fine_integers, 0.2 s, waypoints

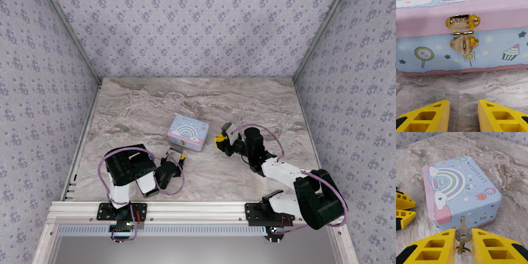R 280 -95 127, 55 75 -36, 79 -61 -7, 13. L 252 83 16, 86 -33 -38, -38 -92 -7, 25. Camera -164 -8 945, 50 0 -86, 0 -100 0
28022,-9518,12669,-20161,-9258,-13227,1331,25205,8310,1637,24268,-5356,16442,2519

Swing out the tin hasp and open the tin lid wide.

28024,-9520,12671,-20161,-9257,-13227,0,25760,7573,4246,23138,-4497,17334,2580
